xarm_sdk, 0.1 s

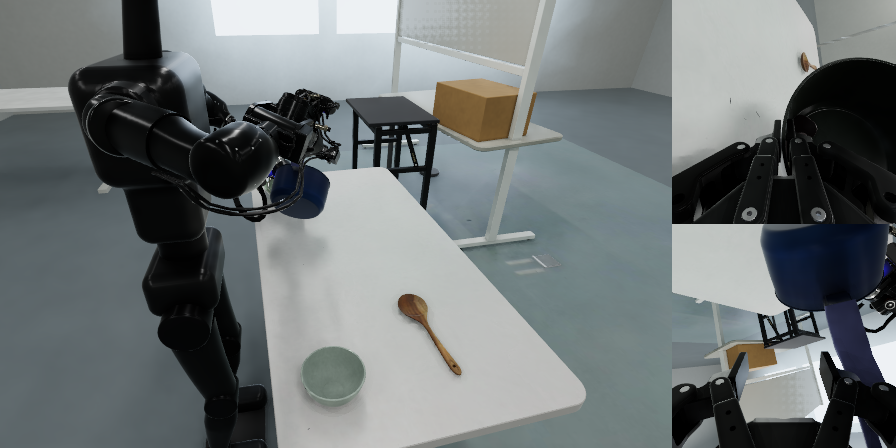R 358 2 312, 32 75 -57, -82 53 23, 67. L 343 158 106, 41 -85 -34, -12 -42 90, 8. Camera 223 -918 657, 17 84 -51, 98 -19 0
right.set_servo_cartesian([358.1, 1.5, 311.6, 158.1, 51.7, -140.4])
right.set_gripper_position(646)
left.set_servo_cartesian([343.2, 158.2, 105.8, 111.0, -16.1, 19.6])
left.set_gripper_position(75)

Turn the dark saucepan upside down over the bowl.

right.set_servo_cartesian([317.3, 26.9, 300.8, 171.4, 47.9, -122.0])
right.set_gripper_position(643)
left.set_servo_cartesian([339.3, 155.1, 111.5, 108.6, -14.7, 20.9])
left.set_gripper_position(0)
